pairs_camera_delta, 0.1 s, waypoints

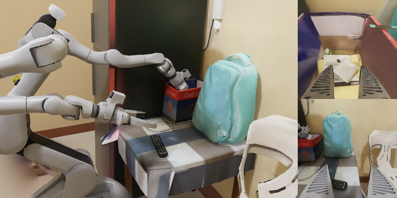R -1 94 1032, 87 19 46, 39 32 -86, 119. L 302 -8 1604, 60 60 52, 43 31 -85, 82. Camera 678, 0 -94 -34

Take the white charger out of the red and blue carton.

R: grip=-1 | L: position x=-1 y=-1 z=+2 rotation rx=-0.1 ry=+0.2 rz=-0.1 grip=-40
